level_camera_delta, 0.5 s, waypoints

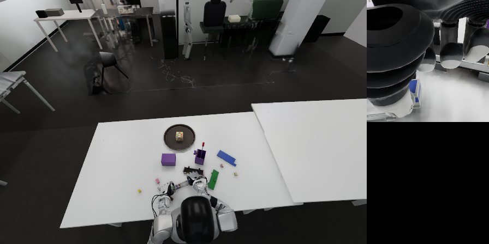R 19 1042 338, -24 97 -9, 27 -3 -96, 18, tips -5 -85 129, -7 -116 130, 4 -79 86, 19 -84 84, 33 -87 74. L -81 1045 298, 54 81 24, -37 -3 93, 18, tips -10 81 133, -13 113 133, -1 79 85, 14 83 83, 28 83 77. Camera 1062, -1 77 64, 100 2 0

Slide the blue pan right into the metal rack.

R502501500498497500482t500500500i500501500m500500500r500500500 L499502498498499500482t500499500i500500500
